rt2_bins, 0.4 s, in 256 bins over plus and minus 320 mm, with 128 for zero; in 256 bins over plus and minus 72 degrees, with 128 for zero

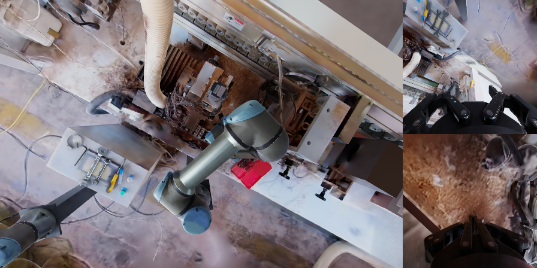R 334 -621 25, -7 -3 -100, -98 -17 7, 7. L 373 445 784, 46 3 -89, -1 100 3, 88. Camera 397 -401 1280, -9 -6 -99, -14 -99 7

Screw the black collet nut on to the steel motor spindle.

0 129 126 128 128 128 156 255 128 128 128 128 128 128 0
